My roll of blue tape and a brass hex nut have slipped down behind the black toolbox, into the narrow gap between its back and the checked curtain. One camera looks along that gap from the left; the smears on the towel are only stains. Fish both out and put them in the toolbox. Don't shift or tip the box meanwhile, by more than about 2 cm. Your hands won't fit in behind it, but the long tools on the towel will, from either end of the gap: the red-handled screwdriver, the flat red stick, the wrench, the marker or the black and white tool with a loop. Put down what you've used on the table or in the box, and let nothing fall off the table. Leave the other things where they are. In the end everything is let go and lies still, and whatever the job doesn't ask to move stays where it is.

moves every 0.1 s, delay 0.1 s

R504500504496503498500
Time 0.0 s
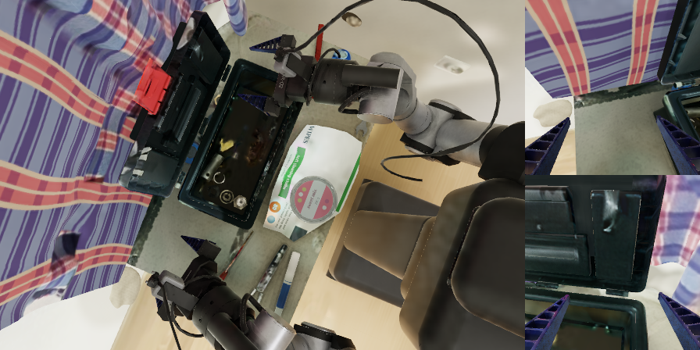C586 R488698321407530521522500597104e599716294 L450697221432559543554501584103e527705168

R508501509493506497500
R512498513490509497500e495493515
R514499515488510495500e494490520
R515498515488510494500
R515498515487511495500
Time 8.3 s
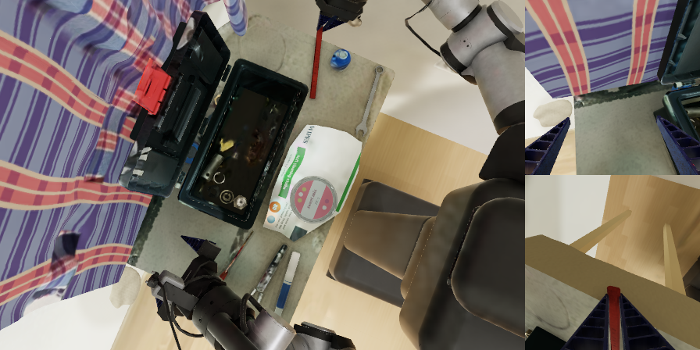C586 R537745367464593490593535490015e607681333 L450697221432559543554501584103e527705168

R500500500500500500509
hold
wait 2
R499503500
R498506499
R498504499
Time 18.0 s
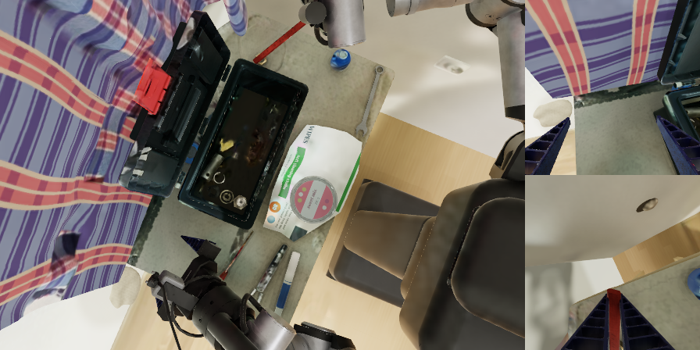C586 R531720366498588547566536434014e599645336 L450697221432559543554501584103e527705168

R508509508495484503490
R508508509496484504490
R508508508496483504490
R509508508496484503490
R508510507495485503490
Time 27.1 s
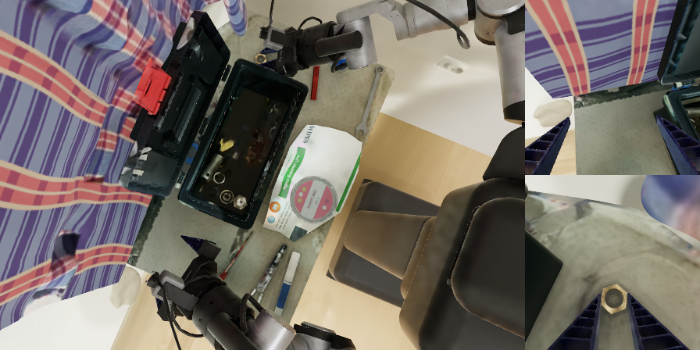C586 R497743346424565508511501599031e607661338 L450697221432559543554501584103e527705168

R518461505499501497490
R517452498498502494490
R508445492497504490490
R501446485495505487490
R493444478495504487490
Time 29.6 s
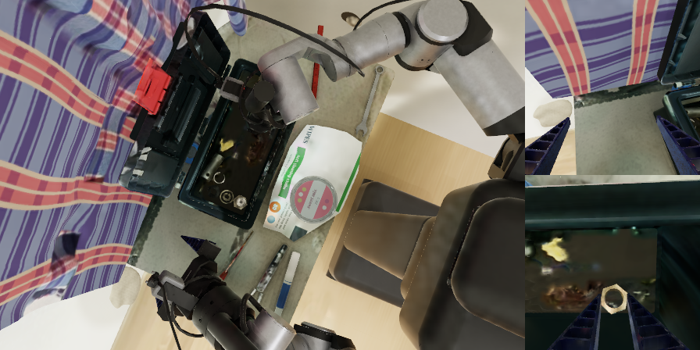C586 R496729304474596505537505593031e571657323 L450697221432559543554501584103e527705168

R499517497
R498510497
R498507497
R498507497
R499508498
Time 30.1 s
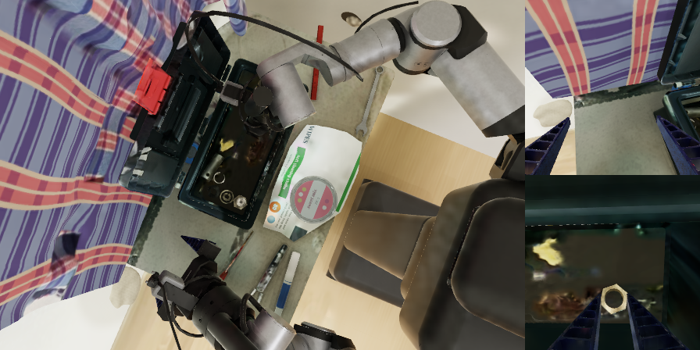C586 R495735304474596505537505593031e570660322 L450697221432559543554501584103e527705168

R499508498
R498507497
R498507497
R498505497
R499503498
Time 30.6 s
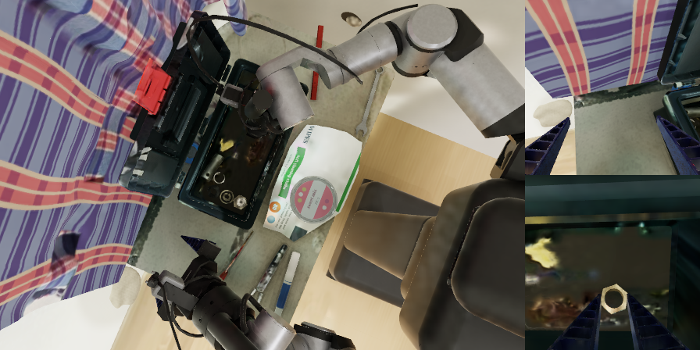C586 R495739303474596505537505593031e570662322 L450697221432559543554501584103e527705168

R499500498
R499500498
R499499498
R499499498
R499499498
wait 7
R500500500500500500514
R500500500500500500510
R500500500500500500507
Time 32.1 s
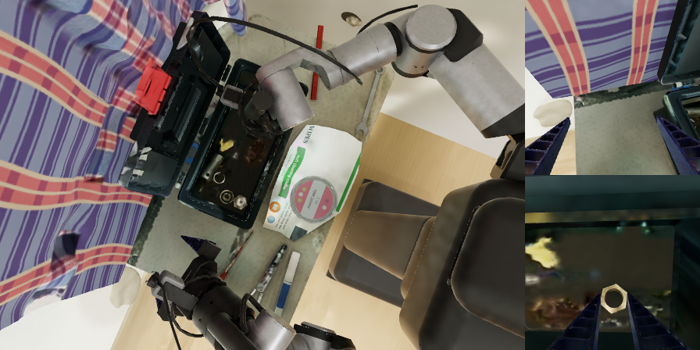C586 R495740303474596505537505593036e570662322 L450697221432559543554501584103e527705168

hold
hold
hold
R501485501
R502469502
R501452506
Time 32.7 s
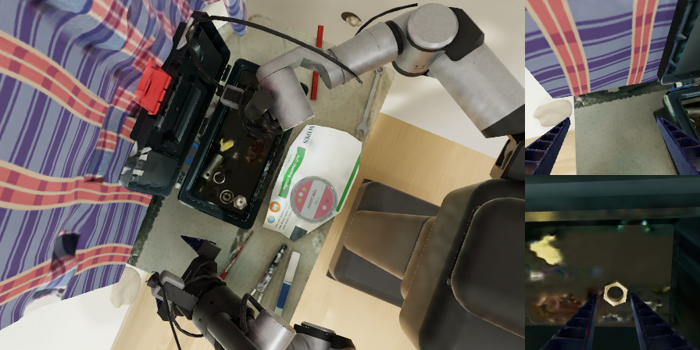C586 R495736302474597504536506593040e570660322 L450697221432559543554501584103e527705168

R502446505
R504443509
R507444512501501501500
R512460520503502503540
R516476525504502504540
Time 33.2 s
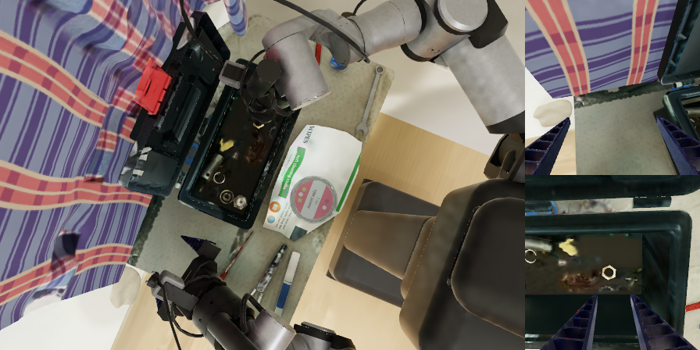C586 R498709307473596505537505593047e573648325 L450697221432559543554501584103e527705168

R520484528504503504540
R512491517502502502530
R512495518502502503518
R517497524503502504506
R518496527504503503500
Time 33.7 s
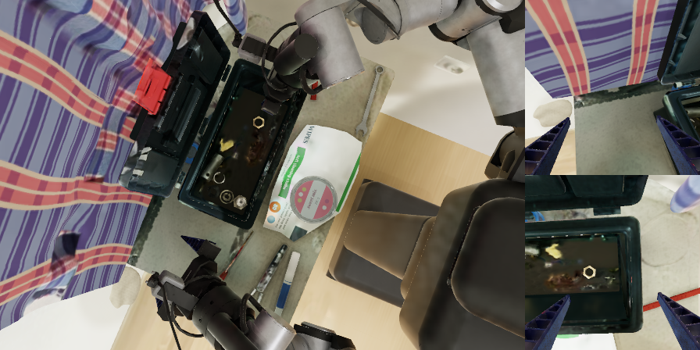C586 R505702318467594511540503592102e584644331 L450697221432559543554501584103e527705168

R514497520503502502500
R508498512502502502500
R507499510
R507499510501501501500
R508499512502502502500
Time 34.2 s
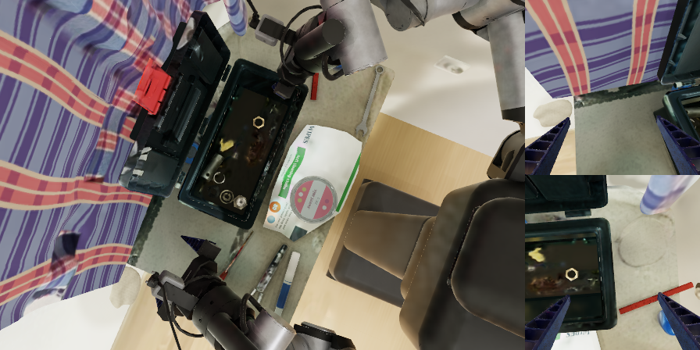C586 R510700326463592516542501591102e593642335 L450697221432559543554501584103e527705168

R506499509
R505499508
R505499508501501501500
R506500508
R505500508501501501500
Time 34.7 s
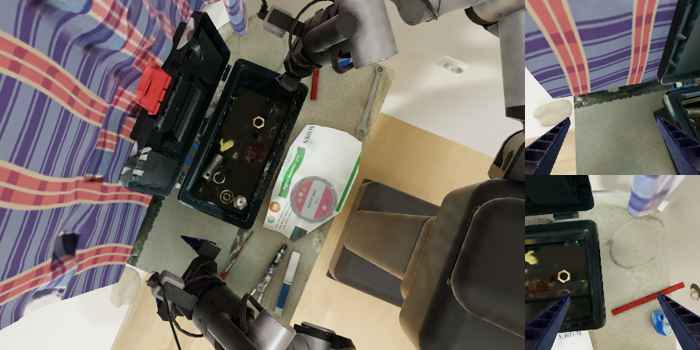C586 R513700330462590518544500590102e597641336 L450697221432559543554501584103e527705168

R504500506
R502500504
R501500502e500505501
hold
R501501501
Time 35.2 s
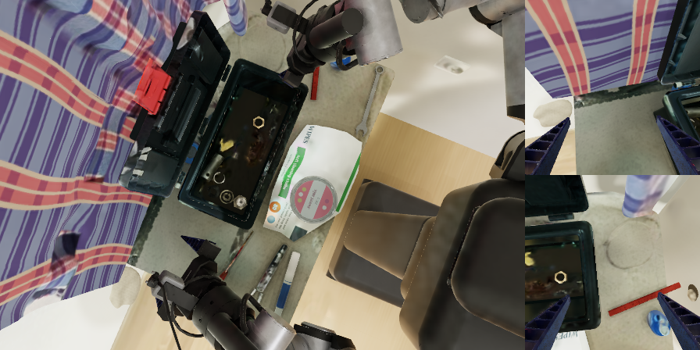C586 R514699331461590519544500590102e599641336 L450697221432559543554501584103e527705168

R501501502
hold
hold
hold
hold
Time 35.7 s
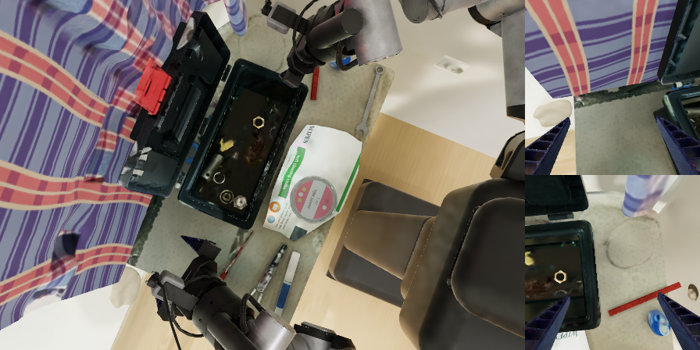C586 R514700331461590519544500590102e599642336 L450697221432559543554501584103e527705168

hold
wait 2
L501502497501496496500
L503505493501492493500
L504506491502489491500e491492496
L505507489502487488500e489489494
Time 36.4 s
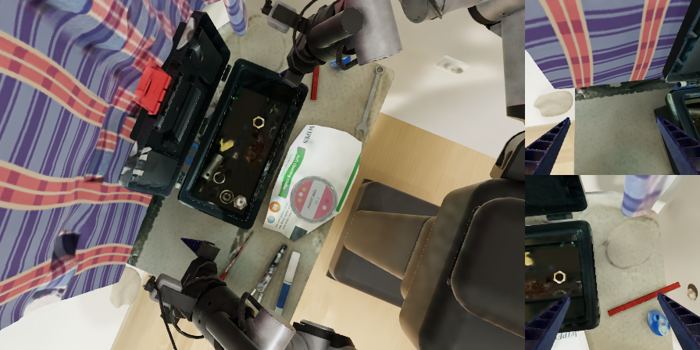C586 R514700331461590519544500590102e599642336 L451699219433563539547496588103e526703168

L504508487501487488500
L504507489502487488500
L505509487501486488500e480468460
L504508485501486489500
L504508487501487488500
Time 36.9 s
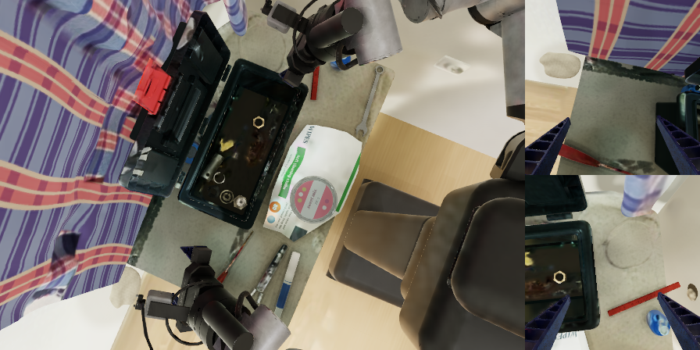C586 R514700331461590519544500590102e599642336 L454703213440576526520483597103e518692157

L505509487501487487500e488471481
L504508486501486488500
L504508487501486488500
L504509487502486488500
L503509486502486488500
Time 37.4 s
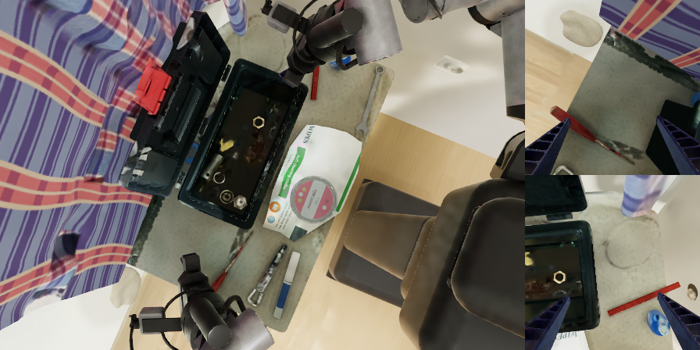C586 R514700331461590519544500590102e599642336 L457708206454588516490478597103e513680149

L504511487502486487500e496484493
L504511487502486488500
L503513486501486488460
L504514487502486487460e498491496
L503514487502486487460
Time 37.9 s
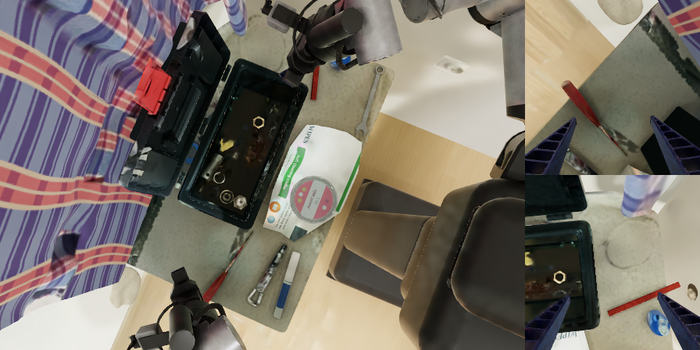C586 R514700331461590519544500590102e599642336 L460714200473596510460479589079e511675147

L503515487502486488471
L504517488502486487483
L504518488503485487494e499491495
L504518488503485487500e499489494
L501518485501486488500
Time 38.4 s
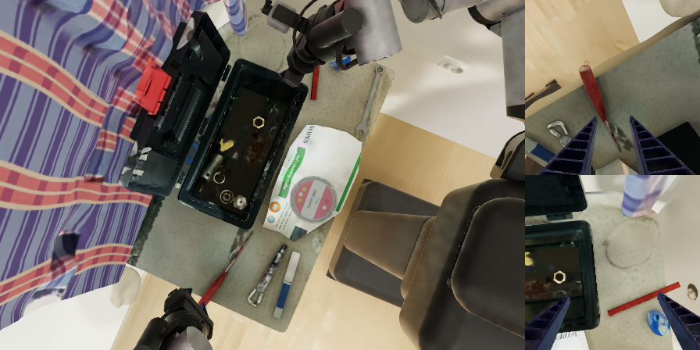C586 R514700331461590519544500590102e599642336 L462722194493599511435487575040e511672146

L502518487502486488500
L504517490502487488500
L503511493501492492500e499492498
L502509497501496497500e500491494
L500510494
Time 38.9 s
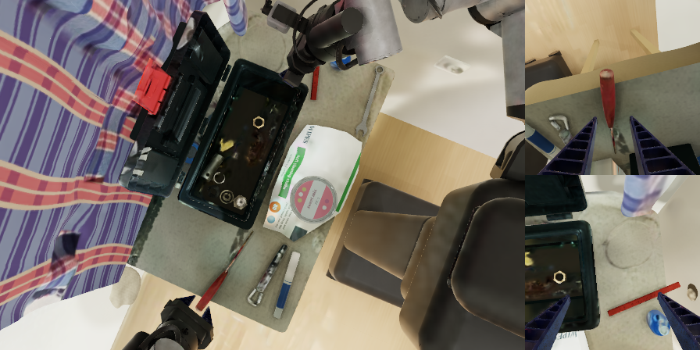C586 R514700331461590519544500590102e599642336 L463730189509599514420498560040e511671146

L503512497
L502509498500499499500
L502508498e500494497
L502507498e499492496
L500506496499499499500
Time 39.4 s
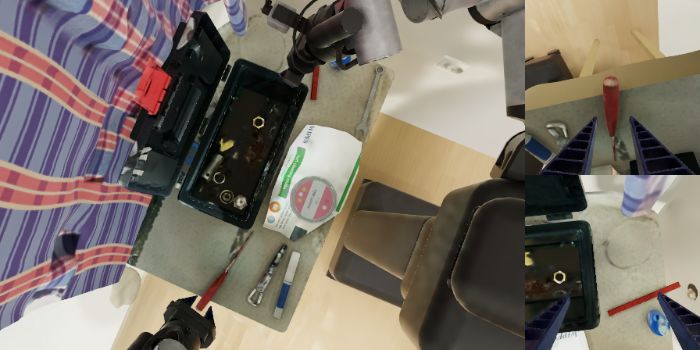C586 R514700331461590519544500590102e599642336 L464734188509598515419499558040e511670144

L501506499
L501505500
L501503500
L501502500e499495499
Le499495499
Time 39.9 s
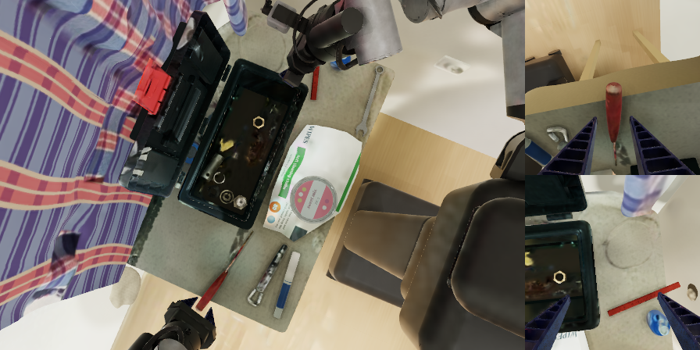C586 R514700331461590519544500590102e599642336 L464736187510598515418500558040e511670143

hold
hold
hold
hold
hold
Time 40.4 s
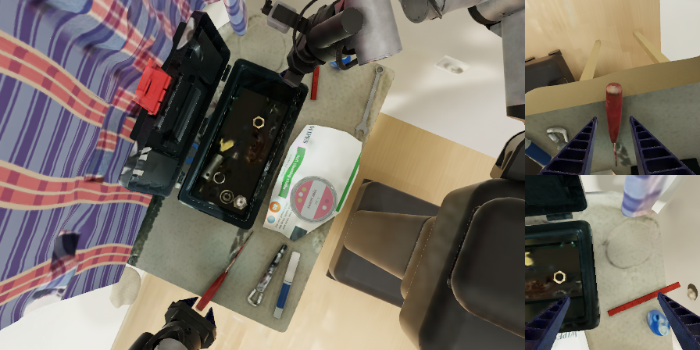C586 R514700331461590519544500590102e599642336 L464737187510598514418500558040e511669143

hold
hold
hold
L499505501
L499510502
L501512502
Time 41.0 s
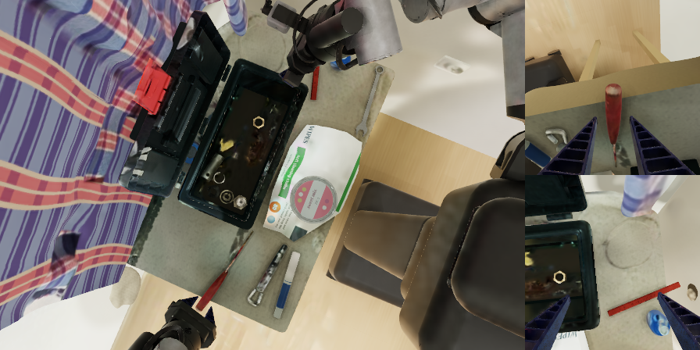C586 R514700331461590519544500590102e599642336 L464738187510598515418499558040e511669143

L501511501
L501509500499501499500
L501506500
L500505500e499496499
L500506501e500496499
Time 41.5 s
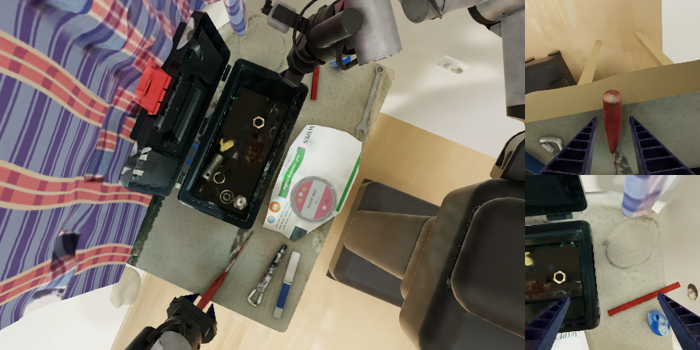C586 R514700331461590519544500590102e599642336 L464742188511598514419500558040e511671144

L500506499
L500506500
L501505501
L501504499500501500460
L501502499500501500460
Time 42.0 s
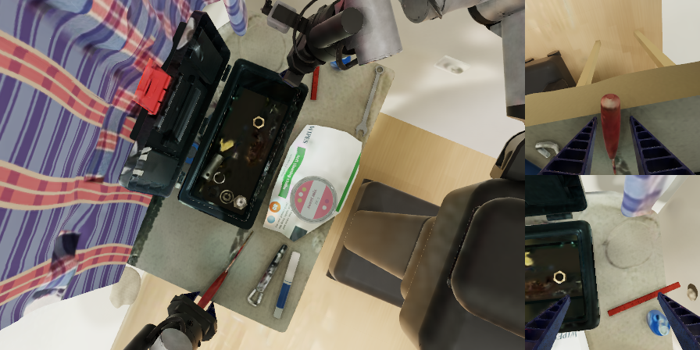C586 R514700331461590519544500590102e599642336 L464744189510598514419500559033e511670145

L501501499500500500475
L501501499500500500479
L500501499500500500479
L500501499500500500479
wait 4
L498486496
L496471493
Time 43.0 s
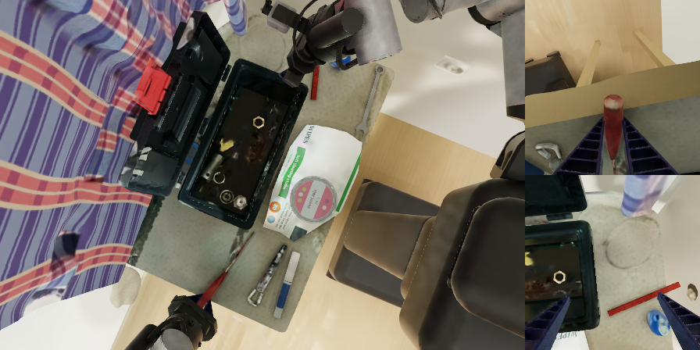C586 R514700331461590519544500590102e599642336 L464743188511598514419500559021e511669144

L484459499500498508490
L475457504500497514490
L472468510500497517490
L471479514500496518490
L473485516499496518490
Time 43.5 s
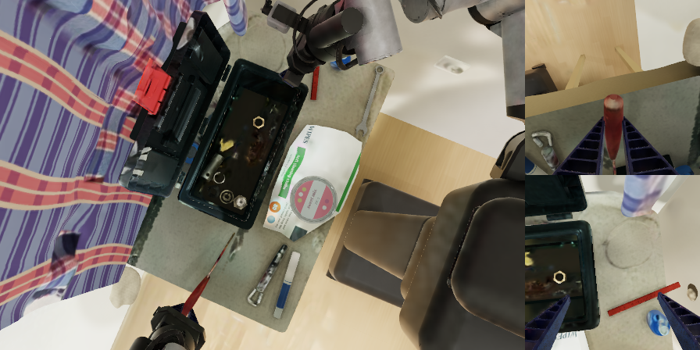C586 R514700331461590519544500590102e599642336 L454728188491599512417486554021e511663140

L472485514499496518490
L473486515499497518490
L474486514499496518490
L486490511500498511490
L489492510500499508490
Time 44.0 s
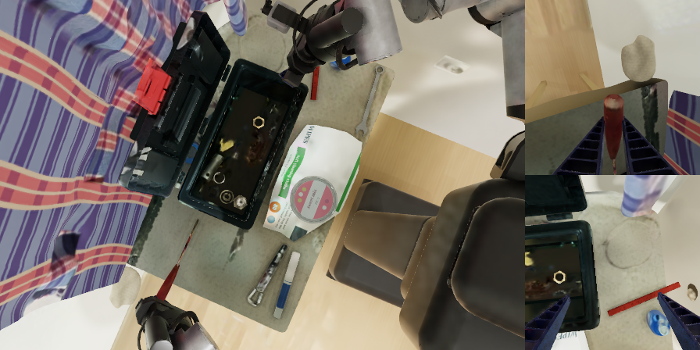C586 R514700331461590519544500590102e599642336 L440722193460591507421461547021e512662139

L485491508499498510490
L487491510500499509490
L490493509500499507490
L494495506500500504490
L495495507500500503490
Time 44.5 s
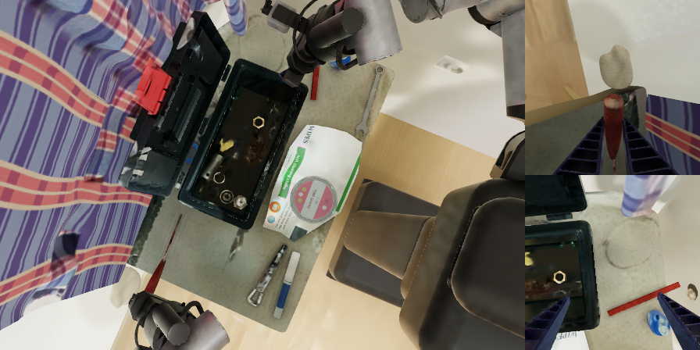C586 R514700331461590519544500590102e599642336 L433719196447585504425451545021e511663140

L494494506500499504490
L495495506500500504490
L495495505500500504490
L495496505501499504490
L495496506501500504490
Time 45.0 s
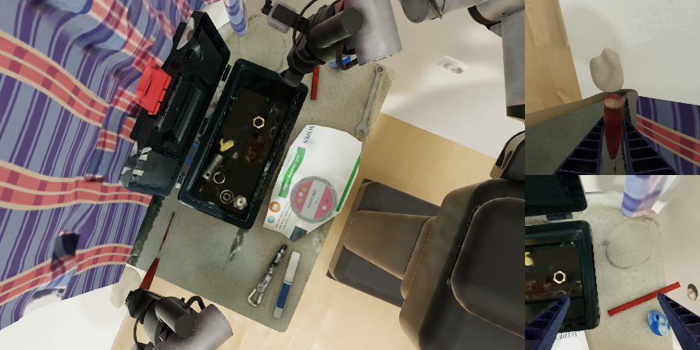C586 R514700331461590519544500590102e599642336 L430717197442581503428447544021e511663141

L497497505
L499498503
L499498502
L499498502
L500498503
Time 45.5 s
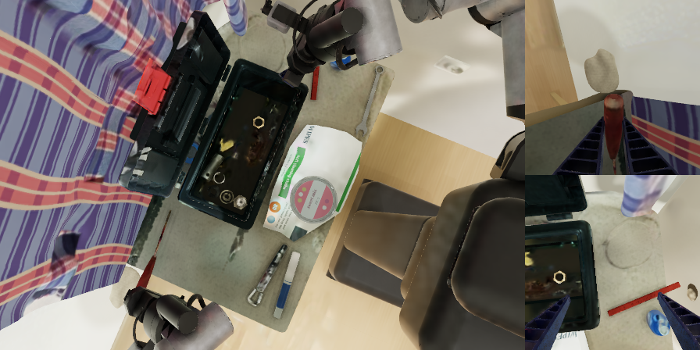C586 R514700331461590519544500590102e599642336 L429717198440580503429445544021e511664142

L500498503
L500498502
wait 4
L504500512500499502490
L509500524
L513502533500501503490
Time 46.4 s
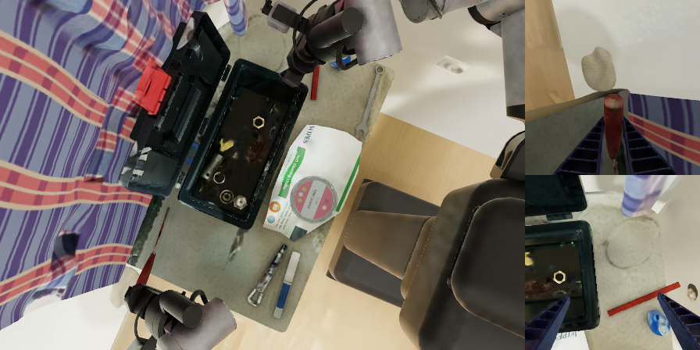C586 R514700331461590519544500590102e599642336 L430716201438579503430443543021e510664143

L512501532501501504490
L510502523
L509500523500501502490
L510500528500500503490
L510502525
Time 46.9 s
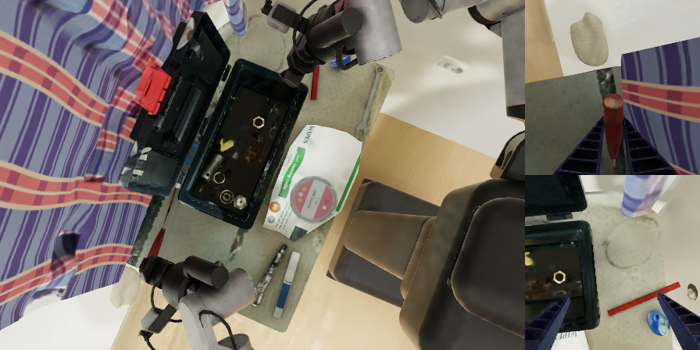C586 R514700331461590519544500590102e599642336 L436717216434575504433439543021e508667151

L508501522500500502490e499511517
L509501527501499504490e500513522
L509502522
L505502515500501500490
L503501518500502501490
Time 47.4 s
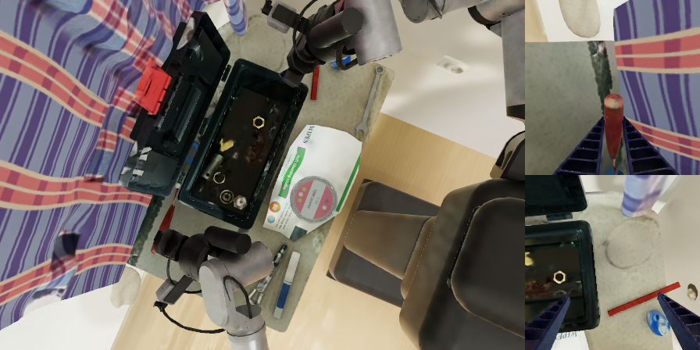C586 R514700331461590519544500590102e599642336 L440717228432573506436436543021e508671161

L503502522500504501490
L501503521499504500490
L499503514497502501490
L499504507496501502490
L499504503494500502490
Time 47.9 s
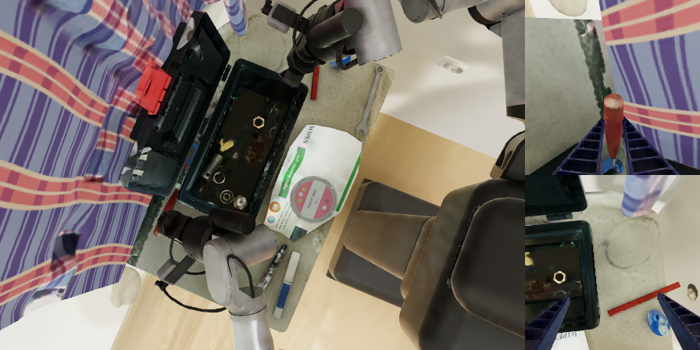C586 R514700331461590519544500590102e599642336 L441719238431572508439436547021e507672168

L499504503494500501490
L499496496493498502490
L498490486491496502490
L498487484490496502490
L497487484491496502490
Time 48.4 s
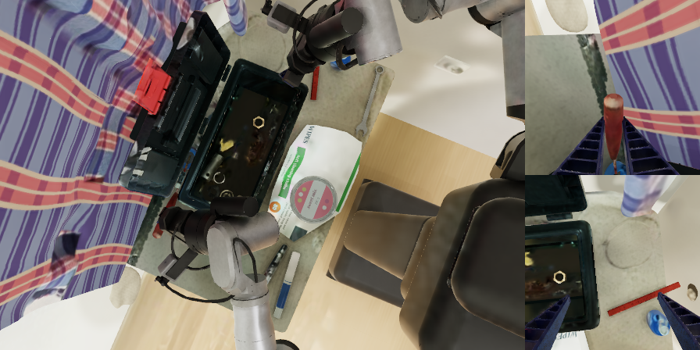C586 R514700331461590519544500590102e599642336 L441717236429570496439441554021e507670173

L494487482490497502490
L491487479489499502490
L489488478490499502490
L488488476490499502490
L489488476490500501490
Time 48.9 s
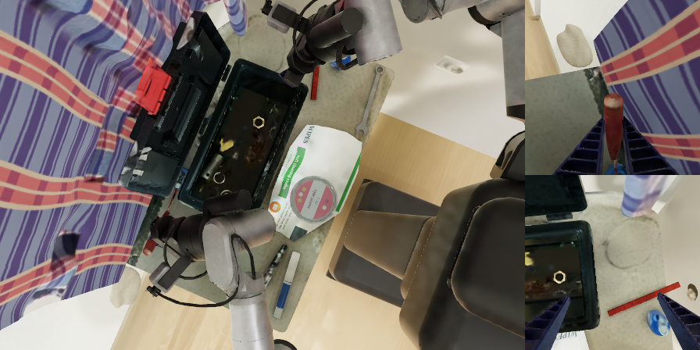C586 R514700331461590519544500590102e599642336 L437710226427566482440450562021e506665175

L489489475490499500490
L495493470492498498490
L501497465495497497490
L504501463498497496490e498489473
L505504464500498496490e499488470
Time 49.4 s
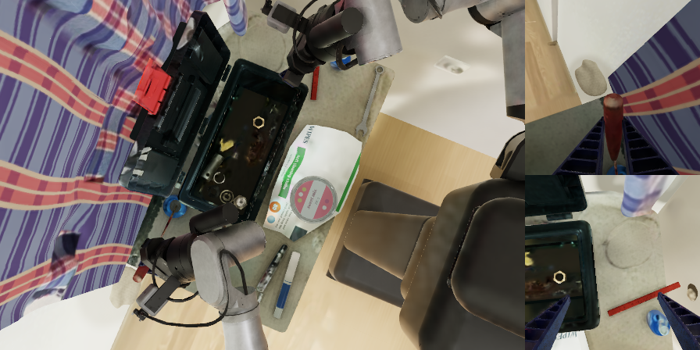C586 R514700331461590519544500590102e599642336 L435707211429565472437460566021e506661169

L503501473499499498490
L503505474500500496490
L502507468502500495490
L500505469502499496490
L501505476502500497490
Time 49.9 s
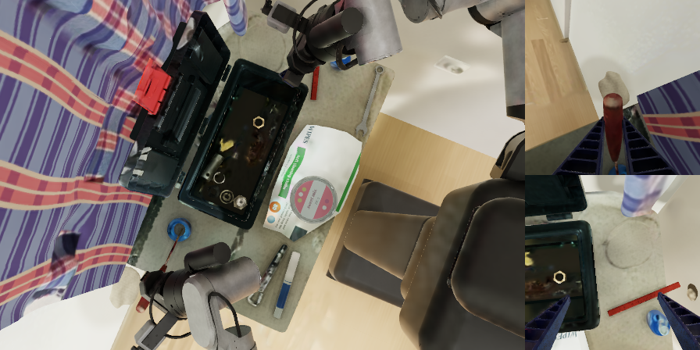C586 R514700331461590519544500590102e599642336 L437708196435570472433464565021e507657154

L501505478502501497490e506490477
L501505478502500497490e506489480
L500502486
L499499492502499497490
L498497494504499494490
